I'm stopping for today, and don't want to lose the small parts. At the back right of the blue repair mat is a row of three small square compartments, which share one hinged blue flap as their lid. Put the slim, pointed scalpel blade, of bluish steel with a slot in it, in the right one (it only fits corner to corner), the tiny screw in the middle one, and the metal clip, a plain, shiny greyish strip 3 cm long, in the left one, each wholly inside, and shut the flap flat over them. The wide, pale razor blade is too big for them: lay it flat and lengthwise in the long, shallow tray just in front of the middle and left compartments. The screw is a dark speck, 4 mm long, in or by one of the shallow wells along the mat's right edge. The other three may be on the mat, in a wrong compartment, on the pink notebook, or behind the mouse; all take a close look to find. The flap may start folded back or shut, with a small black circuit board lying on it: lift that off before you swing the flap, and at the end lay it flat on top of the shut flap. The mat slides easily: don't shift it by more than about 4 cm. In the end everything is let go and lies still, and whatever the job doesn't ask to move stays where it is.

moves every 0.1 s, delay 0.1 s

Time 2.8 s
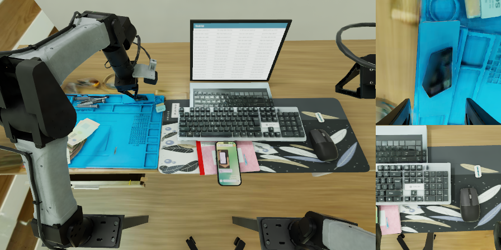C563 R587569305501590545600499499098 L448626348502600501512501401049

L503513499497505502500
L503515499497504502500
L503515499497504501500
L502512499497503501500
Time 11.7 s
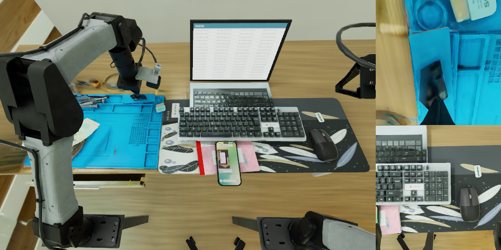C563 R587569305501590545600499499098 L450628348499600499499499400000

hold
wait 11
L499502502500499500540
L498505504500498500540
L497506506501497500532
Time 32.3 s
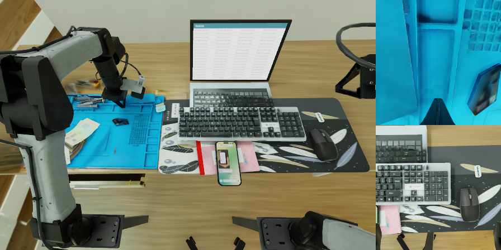C563 R587569305501590545600499499098 L436637338500598479506479402000

L501506504
L501504505503500500500
L501503505503500500500
L500501507504500500500
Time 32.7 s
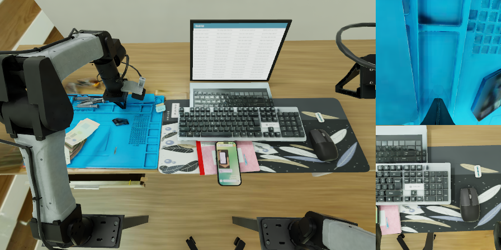C563 R587569305501590545600499499098 L436639339500598480506480402000

L500501507504500500500
L500500507504500499500
L500500507504500499500
L500499506503500499500
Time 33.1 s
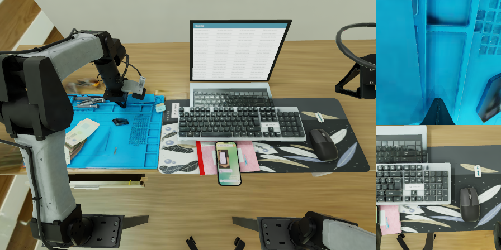C563 R587569305501590545600499499098 L436639340500598481506481402000

L501499505
L501499504
L501499504
L501499504
L501499504
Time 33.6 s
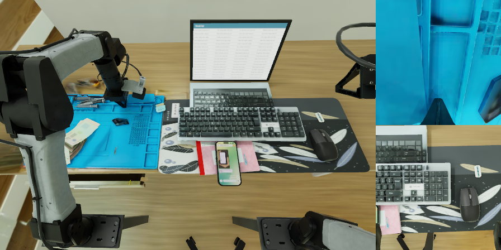C563 R587569305501590545600499499098 L436639340500598482506482402000

L501499503
L501499502
L501499502
L501499502
L501499502
L501499502
L501499502
L501499502
L501499502
L501499502
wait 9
L501497502
L500494502
L500492503
L500489504
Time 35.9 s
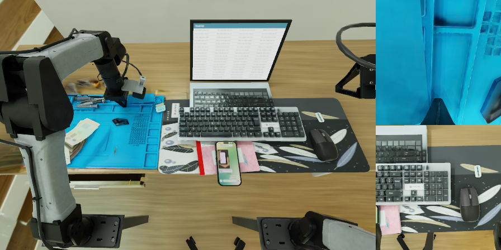C563 R587569305501590545600499499098 L436639341501599483506483402000

L500488505502500500500
L500489504
L500489504502499500500
L500487507
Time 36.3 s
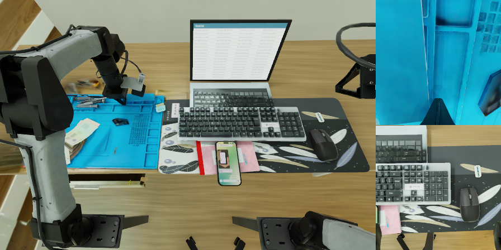C563 R587569305501590545600499499098 L436636342501599484506484402000

L500487509504499500500
L499488509504499500500
L499494505
L499495504
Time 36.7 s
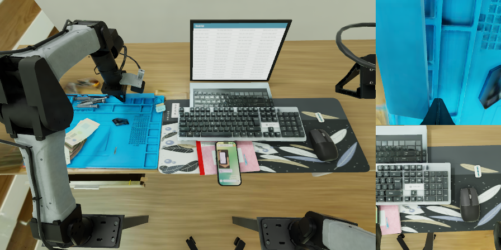C563 R587569305501590545600499499098 L436633343501599486506485401000

L498496503
L498497503
L498497503
L499497503
L499497503
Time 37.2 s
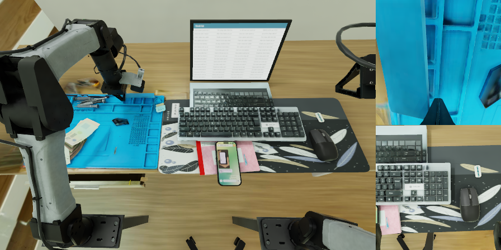C563 R587569305501590545600499499098 L436632344502599486506486401000

L499498502
L498499502
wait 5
L499498506504500502500
L499495512507500502500
L499494517509500502500
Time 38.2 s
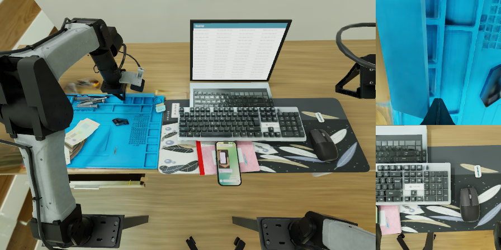C563 R587569305501590545600499499098 L436632344502599487506487401000

L499494521512500502500
L499496524514500503500
L499500525515500503500
L498504516510500503500
